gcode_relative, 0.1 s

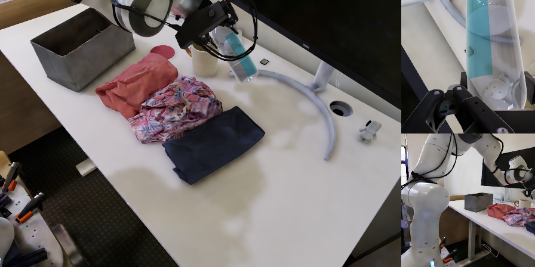R 785 -83 153, 65 -21 -73, -57 51 -65, 65. Camera 232 -529 582, 46 44 -78, 72 -70 3

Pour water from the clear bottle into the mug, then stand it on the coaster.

G91 G1 X0.2 Y-1.6 Z5.5 A4.2 B0.2 C-0.1 S25.5
